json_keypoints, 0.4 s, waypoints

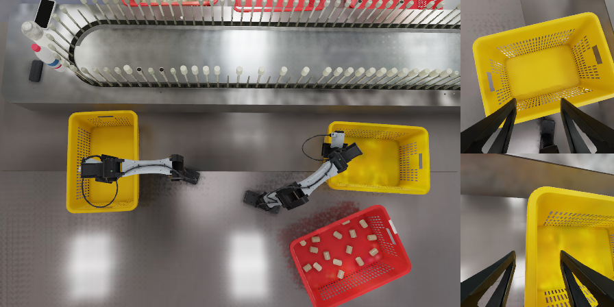R 381 -450 200, 57 -1 -82, 28 -94 20, 67. L -93 508 310, -6 48 -87, 99 14 1, 68. Camera -1 -17 1532, 13 2 -99, 33 -94 2
{"right": {"points": [313.3, -448.5, 298.6, 369.2, -409.1, 190.8, 393.2, -490.8, 208.5]}, "left": {"points": [-85.5, 450.2, 414.8, -49.1, 514.4, 310.4, -136.4, 501.8, 309.5]}}

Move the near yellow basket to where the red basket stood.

{"right": {"points": [310.9, -451.8, 261.4, 364.2, -412.5, 153.3, 386.7, -490.0, 167.2]}, "left": {"points": [-141.0, 457.3, 384.4, -102.5, 525.4, 283.4, -188.4, 509.2, 277.7]}}
